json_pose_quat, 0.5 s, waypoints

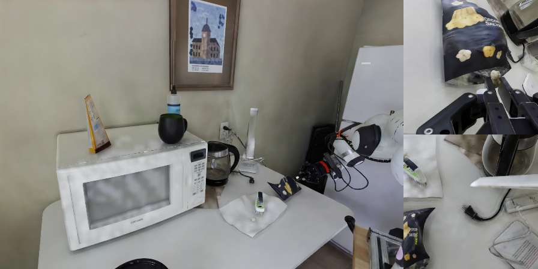R 552 383 54, -62 68 -40, 29 67 68, 13. Camera -598 211 599, 77 56 -30, 60 -80 4
{"arm": {"position": [0.552, 0.383, 0.054], "rotation": [0.366, 0.003, -0.837, -0.407], "gripper": 0.013}}

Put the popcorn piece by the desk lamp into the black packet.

{"arm": {"position": [0.545, 0.395, 0.037], "rotation": [0.356, 0.000, -0.851, -0.386], "gripper": 0.000}}
